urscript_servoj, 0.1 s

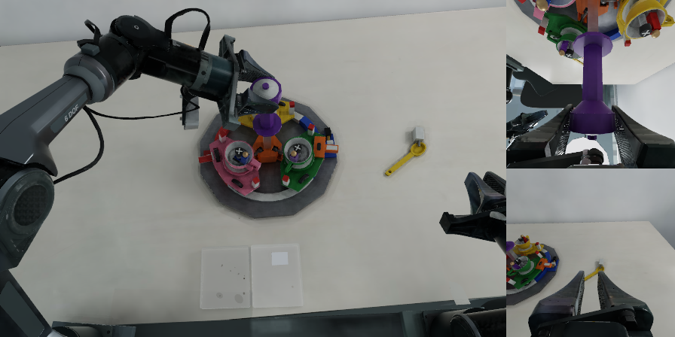R joints 5 17 -17 -9 31 10, 189 -305 222, 91 1 -42, 0 -100 -2, 18. L joints -14 115 -87 -65 60 -81, 369 -18 211, 3 -82 -56, 100 3 1, 50. Camera 2 0 695, 43 2 -90, -4 -100 -4
servoj([0.0836, 0.3042, -0.2923, -0.1511, 0.5400, 0.1796]) # right
rq_move(208) # right
servoj([-0.2477, 2.0128, -1.5185, -1.1284, 1.0554, -1.4195]) # left
rq_move(127) # left

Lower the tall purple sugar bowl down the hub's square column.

rq_move(210) # right
servoj([-0.2594, 2.0687, -1.4541, -1.1732, 0.9954, -1.3196]) # left
rq_move(233) # left
